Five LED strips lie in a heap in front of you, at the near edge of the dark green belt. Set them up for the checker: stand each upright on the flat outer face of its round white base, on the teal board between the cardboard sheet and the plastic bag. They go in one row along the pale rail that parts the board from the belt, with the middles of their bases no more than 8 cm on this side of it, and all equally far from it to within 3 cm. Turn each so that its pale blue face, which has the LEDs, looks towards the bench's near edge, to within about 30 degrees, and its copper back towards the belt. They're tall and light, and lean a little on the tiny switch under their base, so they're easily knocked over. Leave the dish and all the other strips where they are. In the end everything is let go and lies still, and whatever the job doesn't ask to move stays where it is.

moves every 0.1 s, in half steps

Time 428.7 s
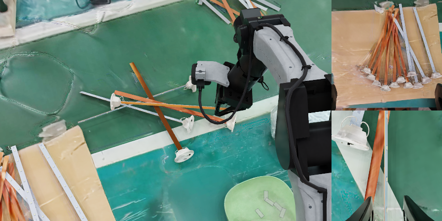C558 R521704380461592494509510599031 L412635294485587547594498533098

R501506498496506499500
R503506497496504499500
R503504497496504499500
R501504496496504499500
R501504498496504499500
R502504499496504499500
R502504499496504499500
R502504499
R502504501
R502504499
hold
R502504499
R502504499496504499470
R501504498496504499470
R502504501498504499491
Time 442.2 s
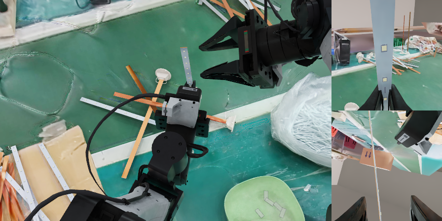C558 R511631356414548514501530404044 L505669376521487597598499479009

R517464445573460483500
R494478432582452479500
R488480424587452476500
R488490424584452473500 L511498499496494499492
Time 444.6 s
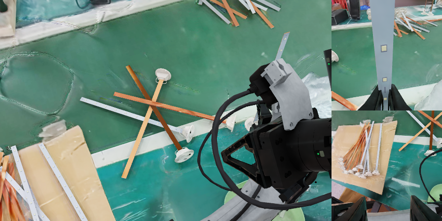C558 R517625314435569532571540558044 L541681371481524595598504518009

R496504501 L502520492
R496504501 L502520492
R496504501 L502518492
R494504500 L502516494
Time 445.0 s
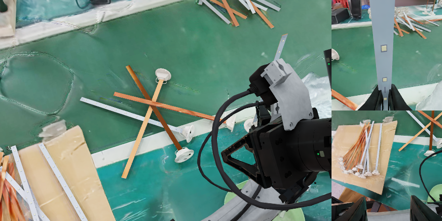C558 R517625314435569532571540558044 L540683371480523595598504520009

R494504500 L499510496
R496504499 L499508496
R496504499 L501508496
R496504501 L501508496
R496504501 L501506496
R496504499 L501506496
R496502499 L501506496
R496502501 L501506496
R496502501 L501506496
R496502499 L501506496
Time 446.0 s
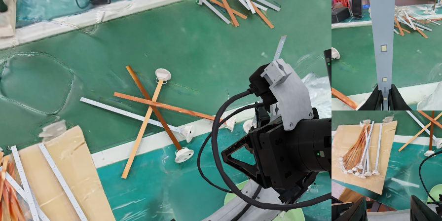C558 R517625314435569532571540558044 L540683371479524595598504520009

R496502499 L501504498
R496502499
R496502499
R496502499
R496502499
R496502499 L503508497
R496502499 L505514497
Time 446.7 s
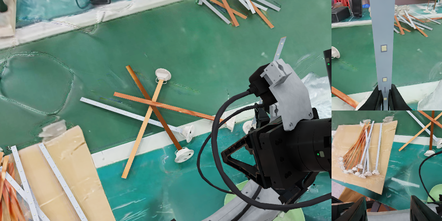C558 R517625314435569532571540558044 L540684371479524595598504520009

R496500499 L507524496
L508530494498500501492
L508528494
L505520495
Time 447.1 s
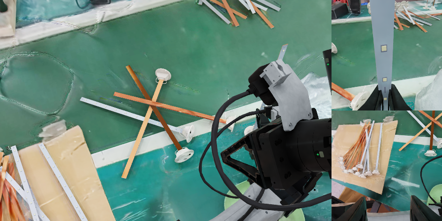C558 R517625314435569532570540559044 L541688370480524595598505520009

L502508499
hold
L499498502498500499536
L499498502498500499536
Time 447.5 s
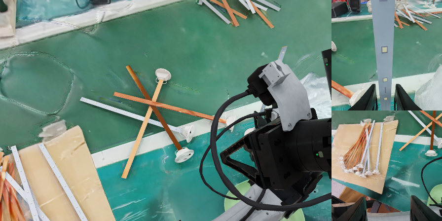C558 R517625314435569531570540559044 L541689369480525595598505520031

L499496502501500498524
L501494502
L501494502
L501496502
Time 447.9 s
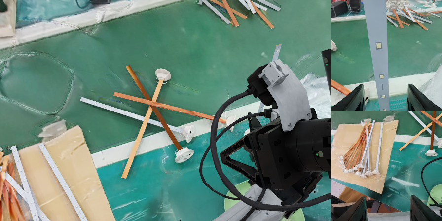C558 R517625314435569531570540559044 L541689369480525595598505520043

R499498518501500496500 L502478492
R500498537502500492500 L505462483504500495500
R495508579503496480500 L511452453504504493500
R493518610505490468500 L517432430505508491500
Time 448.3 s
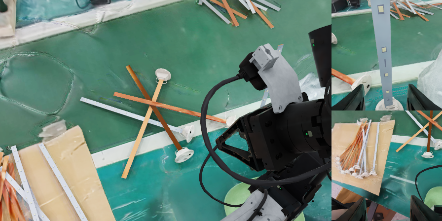C558 R515626322438573529571538559044 L541695365480527594598509518043

R490536634507486458500 L510404447505526483500
R493550647511484453500 L501386475507542475500
R496554650517482455500 L478388496506558479500
R498552651520480456500 L458406509504568486500
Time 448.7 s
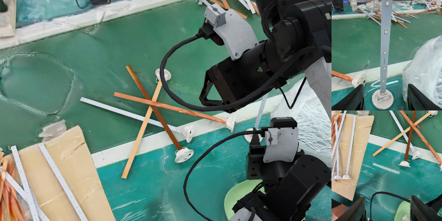C558 R512636346452585523573523565044 L540684357501525597600496500043

R497564646520480458493 L430420506505578497500
R496574644518478457493 L419422494508586500500
R494590629514476456493 L405410484512590503500
R490602620510474455500 L401396477516592502500
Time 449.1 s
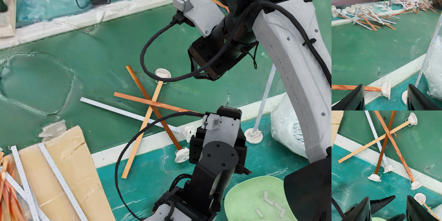C558 R509651369468592522567506574035 L519678359532525591595495468043

R482616595504470454495 L397388468520592501500
R477626577501466452500 L398388457523592500500
R471634552497462449500 L402388442523592498500
R468638541497458449500 L402390426524592496500
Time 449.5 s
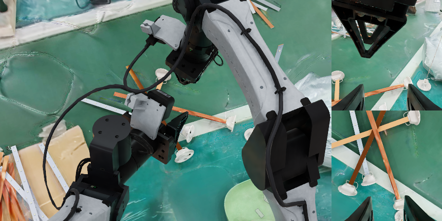C558 R502674379486598514553495585032 L495667359561521577579495439043

R470636525497458449500 L404380410527588493500
R474634518497460451500 L403370399530586489500
R489608516501470465500 L419374395530578488500
R503584519504480476500 L429378396530570488500
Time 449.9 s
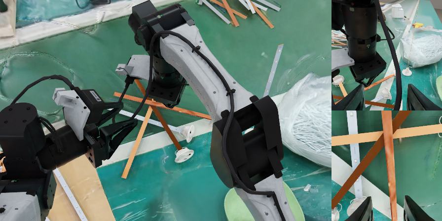C558 R495696381504599510533490594032 L475656349582513556557493418043

R517552513502490484500 L456392411529556491500
R521536508501494488500 L472404428529544493500
R517526507500496492500 L493436450522532496500
R518520503500498494500 L502464469513520497500
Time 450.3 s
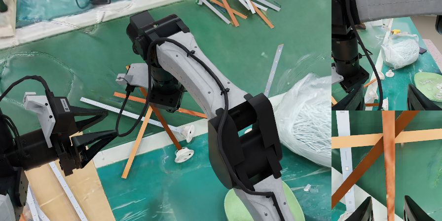C558 R496701381507599511530488595032 L471651341591507542542494409043

R515508506 L503468480511514499500
R514506504 L500470485511510499500
R513500506 L499470487511508499500
R513500506 L499472487510508501500
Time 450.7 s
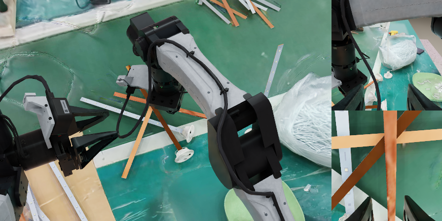C558 R496702381508599510529488595032 L471650341591506540540496409043

R513500506 L499476487506508500500
R513500506 L499474487508508500500
R513500506 L499470489510508501500
R509498505 L499470489510508501500
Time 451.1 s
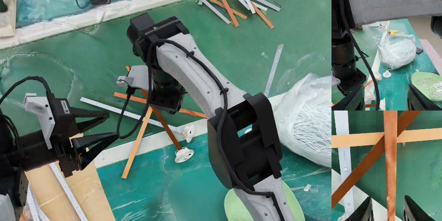C558 R496702381508599510529488595032 L471651341591507540540494409043

R509498505 L499470489510506501500
R509498505 L499468489513506499500
R509498505 L498468491513506499500
R509498505 L499472489508506500500
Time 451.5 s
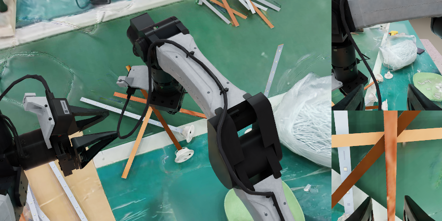C558 R496702381508599510529488595032 L471650341591506540540497408043

R509498505 L499476487504508499500
R507498504 L499476487506508500500
R509498505 L499472489508508500500
R509496505 L499472489508506500500
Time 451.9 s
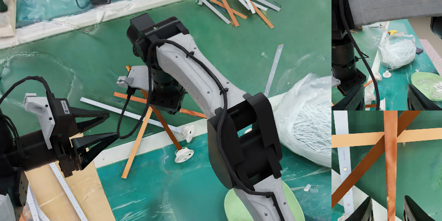C558 R496702381508599510529488595032 L471651341592506540540495409043

R509496505 L498470491510506501500
R507496504 L498470491510506501500
R509496505 L498470491510506501500
R509506505501500496500 L498470491510506501500
R511516505502500492500 L498470491510506501500
R512530508505500491500 L498468491511506499500
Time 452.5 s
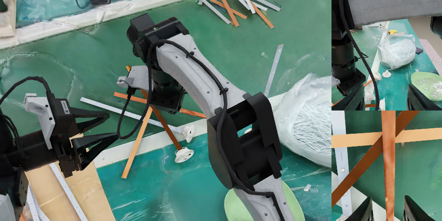C558 R496703382509599511529486595032 L471651340592506540540495408043

R518542509505500489500 L498468491511506499500
R519536507503500490500 L498472491510506501500
R515520506502500494500 L496476491506506500500
R509510506 L496474491506506500500
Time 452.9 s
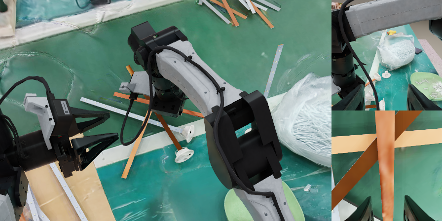C558 R498708383512598513528484595032 L471650340592506539539495408043

R506510502 L496472493508504500500
R506510502 L495472495510504501500
R508510502 L495472495510504501500
R508510500 L495472495510504501500
R508510500 L497472495510504501500
R508508500 L495472495510504501500
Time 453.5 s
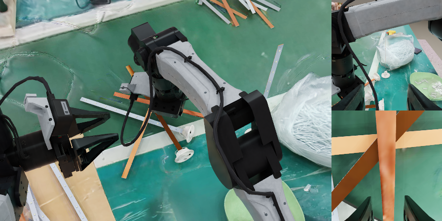C558 R498709383512598513528484595032 L472650340592506539539495408043

R508506502 L495472495510504501500
R508506502 L495472495510504501500
R508506502 L495472495510504501500
R508506502 L495472495510504501500
R508504502 L497472495508502500500
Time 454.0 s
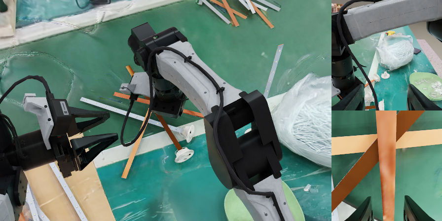C558 R498709383512598513528484595032 L471649340592505538538496408043

R508504502 L497478497506502500500
R508506502 L499482496
R508504502 L499484498
R508504502 L499484498
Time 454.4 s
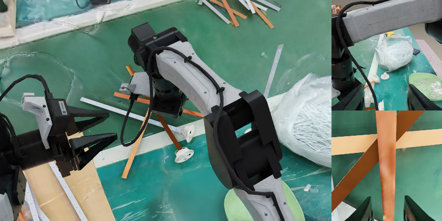C558 R498709383512598513528484595032 L471649339593505537537497407043

R508504502 L498484499
R508504502 L498486499
R508504502 L498486499
R508506502 L498486499
R506506502 L498486499
R504504501 L498486499
R504502501 L499488498
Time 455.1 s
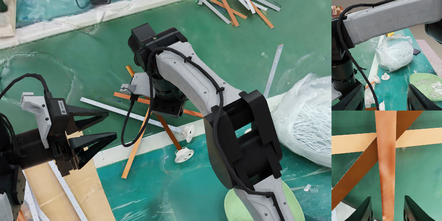C558 R498709383513598513528484595032 L471648340593505537537498407043

R504502501 L499490498
R504502501 L501492498
hold
hold
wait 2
